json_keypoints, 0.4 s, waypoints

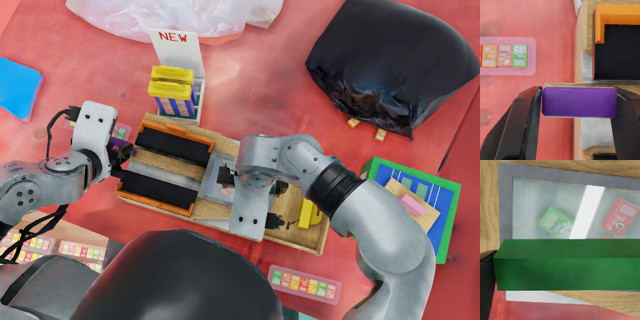R 230 38 138, -5 2 -100, -29 96 3, 73. L 190 273 130, 56 9 -82, 18 -98 1, 34. Camera 115 -1 788, 22 11 -97, 46 -89 0
{"right": {"points": [235.3, 35.5, 258.3, 243.2, -6.7, 136.9, 216.2, 82.7, 140.0]}, "left": {"points": [122.9, 262.0, 228.2, 195.4, 246.8, 130.1, 185.5, 299.7, 129.4]}}

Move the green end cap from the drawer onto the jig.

{"right": {"points": [230.7, 63.2, 259.1, 262.0, 39.6, 138.3, 193.4, 86.8, 140.0]}, "left": {"points": [122.9, 261.9, 228.2, 194.7, 250.7, 130.1, 186.3, 295.8, 129.4]}}
